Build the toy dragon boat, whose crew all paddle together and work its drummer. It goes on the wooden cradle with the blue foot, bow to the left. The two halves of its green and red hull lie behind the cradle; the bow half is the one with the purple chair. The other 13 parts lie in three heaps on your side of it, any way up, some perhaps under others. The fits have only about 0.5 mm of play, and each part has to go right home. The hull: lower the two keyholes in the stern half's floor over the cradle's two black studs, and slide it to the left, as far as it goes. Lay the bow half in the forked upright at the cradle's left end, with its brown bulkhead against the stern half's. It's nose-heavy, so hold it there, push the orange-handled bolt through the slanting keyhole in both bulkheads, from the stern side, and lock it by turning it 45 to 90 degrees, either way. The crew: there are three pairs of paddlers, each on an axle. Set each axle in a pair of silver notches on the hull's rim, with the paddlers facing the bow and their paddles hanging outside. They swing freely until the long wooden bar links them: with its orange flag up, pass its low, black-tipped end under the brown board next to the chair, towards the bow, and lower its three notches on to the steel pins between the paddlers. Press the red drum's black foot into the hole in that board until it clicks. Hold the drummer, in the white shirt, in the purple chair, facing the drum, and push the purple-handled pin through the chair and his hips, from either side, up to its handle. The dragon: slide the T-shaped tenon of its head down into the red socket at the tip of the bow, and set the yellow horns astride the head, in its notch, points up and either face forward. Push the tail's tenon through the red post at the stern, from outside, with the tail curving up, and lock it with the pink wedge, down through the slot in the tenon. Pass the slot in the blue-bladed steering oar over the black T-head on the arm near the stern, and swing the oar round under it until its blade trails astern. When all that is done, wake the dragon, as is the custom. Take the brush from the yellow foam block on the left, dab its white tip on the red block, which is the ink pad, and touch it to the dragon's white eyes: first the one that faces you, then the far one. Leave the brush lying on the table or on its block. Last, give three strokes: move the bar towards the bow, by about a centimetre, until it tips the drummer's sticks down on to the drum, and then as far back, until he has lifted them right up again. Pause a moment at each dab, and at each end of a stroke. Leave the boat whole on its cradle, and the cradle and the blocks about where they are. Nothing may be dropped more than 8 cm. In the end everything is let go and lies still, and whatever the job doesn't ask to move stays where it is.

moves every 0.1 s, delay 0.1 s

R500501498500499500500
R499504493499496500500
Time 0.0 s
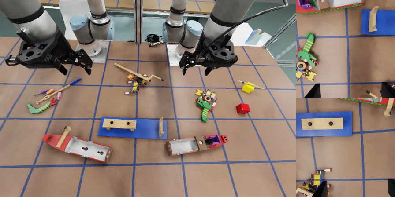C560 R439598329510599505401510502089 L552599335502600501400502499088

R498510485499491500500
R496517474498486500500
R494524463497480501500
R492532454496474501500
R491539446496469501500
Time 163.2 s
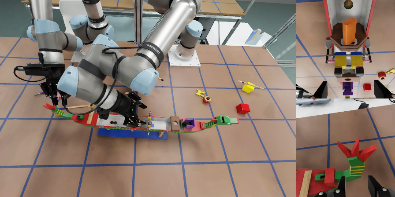C560 R409632311501571430400507505037 L505629300570571496504501600070

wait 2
L511497499499497501500
L539490498497487505500
L579480498493474511500
L620470503488459516500
L605474504489464514500
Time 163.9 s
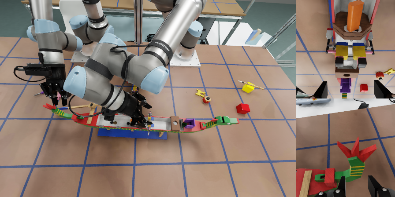C560 R409632311501571430400507505037 L514626299568574501495503600070

L624470514486456517500
L632469525484451518500
L605476523487460514500
L607476531486457515500
L595479534487460513500
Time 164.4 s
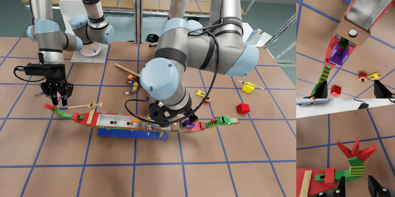C560 R409632311501571430400507505037 L554616304548586517447512584071

L578483531488466511500
L555489524492475508500
L533494516495484505500
L516498509497491503500
L507500505499496501500
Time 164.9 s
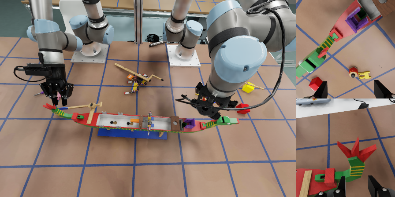C560 R409632311501571430400507505037 L573612311534592521425514565071

L503501502
hold
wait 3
L502504501499498501500
L509512503498495502500
L521525508496490503500
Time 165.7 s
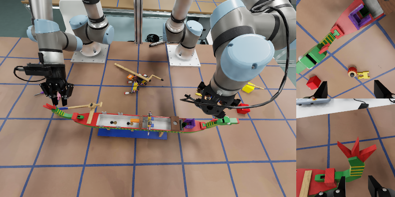C560 R409632311501571430400507505037 L574612312533592521423514563071

L534539514494483505500
L546554522491477507500
L555567531489471508500
L560576540487466509500
L560581550486463510500
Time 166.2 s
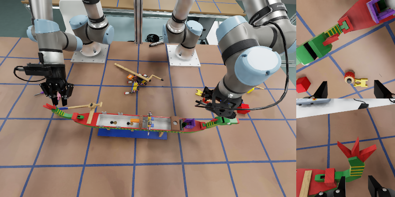C560 R409632311501571430400507505037 L586627318523595519411513543071

L557582558485462510500
L551579564485462510500
L543573567485463509500
L534565566486465508500
L525556561487469507500
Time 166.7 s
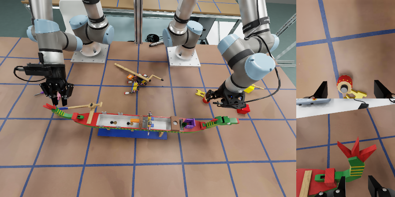C560 R409632311501571430400507505037 L602651336507599510400507504071

L517544552489474506500
L510532539492481504500
L506520525494488503500
L503511514497493501500
L501505507498497501500
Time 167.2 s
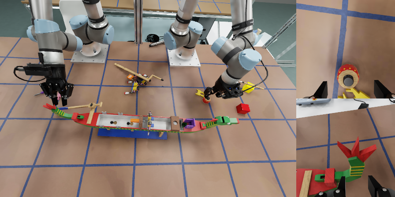C560 R409632311501571430400507505037 L606662348501600501402501481071

L501502503
hold
hold
hold
hold
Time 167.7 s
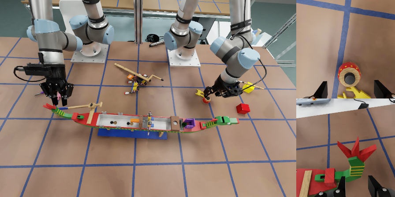C560 R409632311501571430400507505037 L606663349500600501402500480071

hold
L500506500
L500512499
L499518500499500499500
L499522500
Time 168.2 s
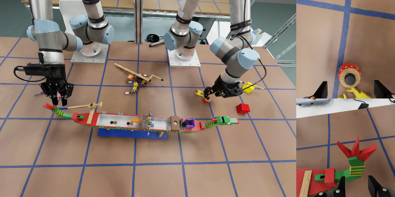C560 R409632311501571430400507505037 L607664349500600500402500480071

L499523500499501500500
L499523500
L499519500
L499518500
L500516500
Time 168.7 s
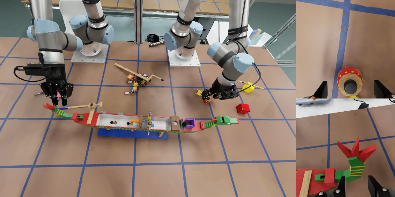C560 R409632311501571430400507505037 L606670349500600499402500481071

L500516500
L500515500
L499513500
L499511500
L499508500
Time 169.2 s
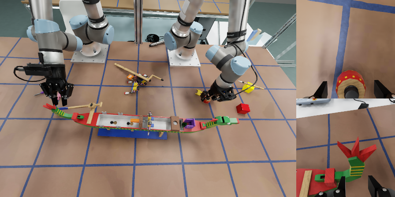C560 R409632311501571430400507505037 L607674349500600499402500481071

L499505501
L499503501499500500460
L499502501499500500460
L500501500499500500460
hold
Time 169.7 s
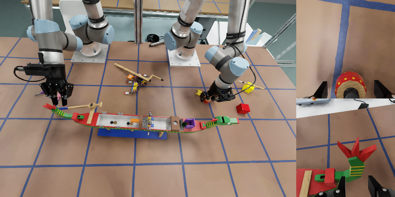C560 R409632311501571430400507505037 L606675349500600499402500482065

L500500500500500500460
L500500500500500500460
L500500500500500500460
L500500500500500500460
hold
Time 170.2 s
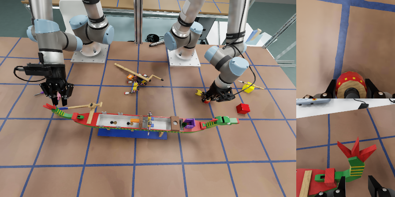C560 R409632311501571430400507505037 L606676349500600498402500482046

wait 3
L500498500
L500496500
L500490500
L500484500
L501479499
L501479499
L501484499
L501489499
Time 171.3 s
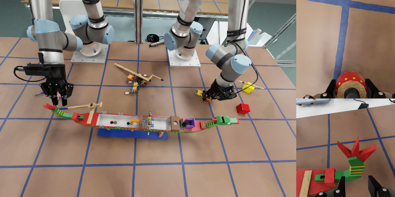C560 R409632311501571430400507505037 L606672349500600498402500482046

L501493499
L501496499
L501497499
L500498499
hold
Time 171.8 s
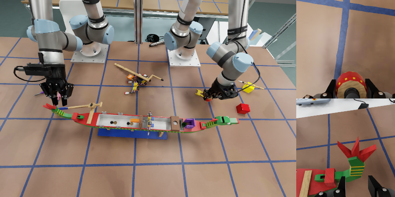C560 R409632311501571430400507505037 L606670349500600498402500482046

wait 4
L497500496499499500490
L491498487495498501490
L480494473489495503490
L465489457482493506490
L448481443476491509490
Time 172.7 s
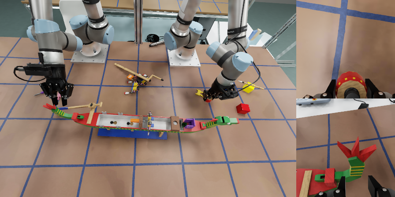C560 R409632311501571430400507505037 L604668345499600492402498479046

L431472432470491514490
L413459426465491518490
L397446427462493524490
L416454446471495520490
L405444454471498524490
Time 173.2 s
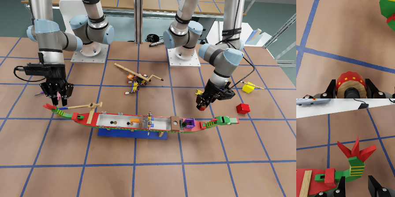C560 R409632311501571430400507505037 L580657323486590459407474475046

L395435465471501527490
L415447476477502522490
L403437485477504526490
L395430498478508529490
L385422511478511532490
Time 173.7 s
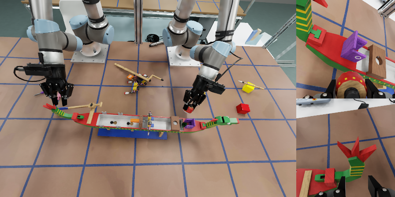C560 R409632311501571430400507505037 L553640314465570438417446487046

L408437514483510526490
L409437525485513525490
L416441533487514524490
L420444539489515522490
L430451540491514520490
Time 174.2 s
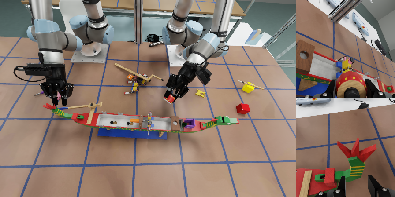C560 R409632311501571430400507505037 L526621319442547433433426506046

L447463534494512515490
L465477525496508510490
L480487515498505506490
L490494508499502503490
L495498504
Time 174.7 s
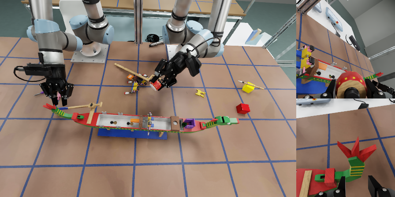C560 R409632311501571430400507505037 L511610328429532437446418519046

L498500502
L499501501
hold
hold
L499502500
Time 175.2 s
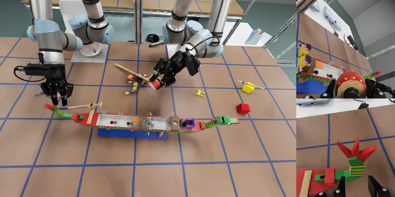C560 R409632311501571430400507505037 L510610328429532437447418519046

L495503500499500501490
L488504500498500503490
L481507502497500505490
L473509504495501507490
L467511508494501509490
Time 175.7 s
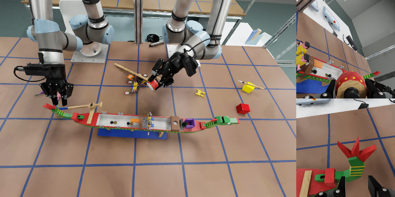C560 R409632311501571430400507505037 L507612329428529437449416520046

L463513513494502511490
L461514518494502512490
L462514522494502513490
L465513525494502512490
L470511524495502511490
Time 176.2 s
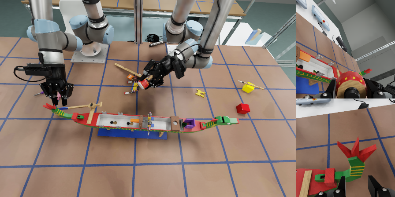C560 R409632311501571430400507505037 L496616333424516437459412526046

L478508520496502509490
L485505513498502506490
L492503508499501503490
L496502504
L498501501
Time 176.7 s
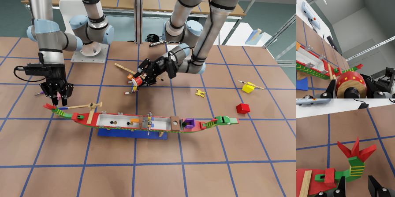C560 R409632311501571430400507505037 L490618338422509438466411529046

hold
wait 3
R500496504
R500491509
R500487513
R500484516
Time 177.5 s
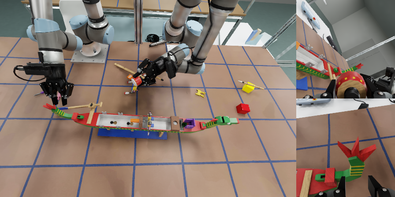C560 R409630312501571430400507505037 L490618338422509438466411529046

R500483517
R500483517
R499483518
R499485516
R499489512
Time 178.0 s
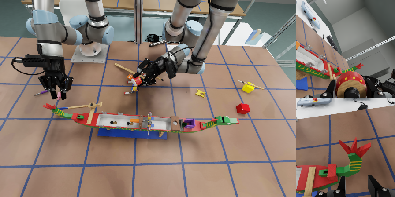C560 R409625317501571430400507505037 L490618338422509438466411529046

R500493507
R500496504
R500498502
hold
hold
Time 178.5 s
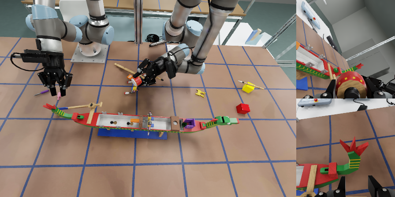C560 R408624319501571430400507505037 L490618338422509438466411529046

R502501500
R506503499502499497500
R514506497505499494500
R523510496508498489500
R533513495512497485500
R543516496516497481500
R552517497520497477500
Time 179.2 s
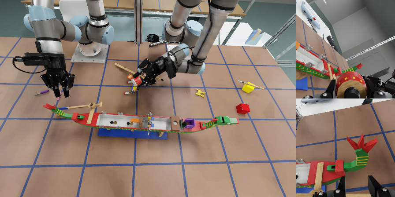C560 R413626318508575434401514504037 L490618338422509438466411529046

R560516500523498474500
R567514504527498472500
R572510509530499471500
R576505514533500470500
R579499518536502469500
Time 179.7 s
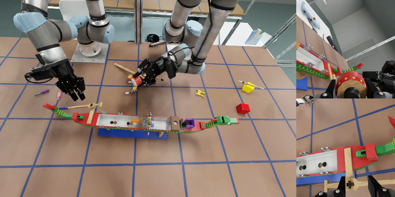C560 R433630319534584457409541509037 L490618338422509438466411529046

R580492522538503470500
R580486526540504471500
R578479528541505472500
R574473529541506474500
R570468528541507476500
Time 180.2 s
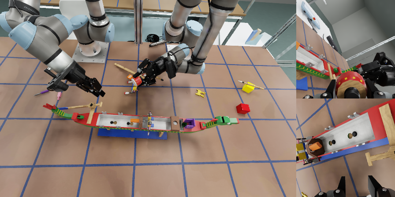C560 R457627326559580489426559533037 L490618338422509438466411529046

R565465527540507479500
R559464525538507482500
R553464522535507485500
R546466519532506487500
R539469516528506490500
